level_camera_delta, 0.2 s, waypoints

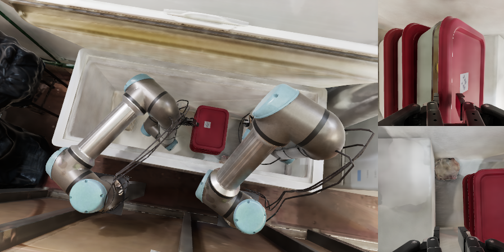R 336 1282 274, 0 100 0, -98 0 19, 30. L 38 1467 330, 74 67 -12, 66 -75 -10, 28. Camera 1748, 0 98 21, 100 0 0

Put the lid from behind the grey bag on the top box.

R500500500500500500501 L500510499500500504517
